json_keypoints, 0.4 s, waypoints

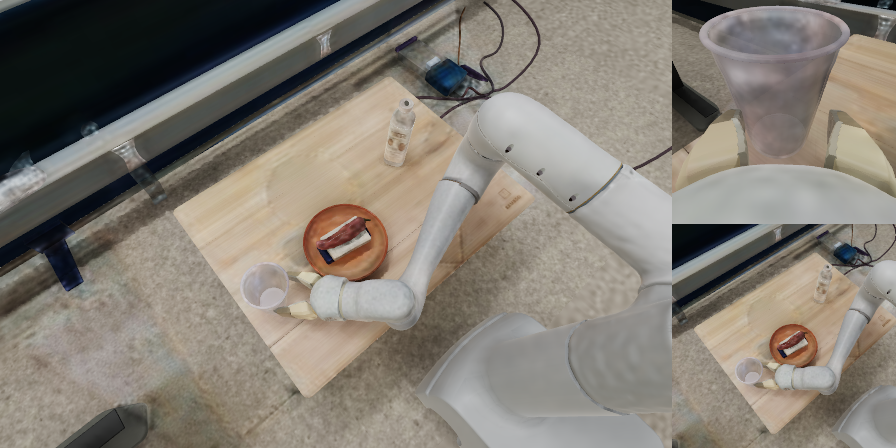R 512 344 52, 72 60 -34, 64 -77 0, 79. Camera 241 413 900, 35 -29 -89, -64 -77 0
{"arm": {"points": [424.6, 272.0, 91.9, 480.1, 382.1, 51.5, 543.0, 306.3, 51.5]}}

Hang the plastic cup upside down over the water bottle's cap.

{"arm": {"points": [436.8, 283.3, 84.1, 492.1, 393.4, 43.6, 555.1, 317.7, 43.5]}}
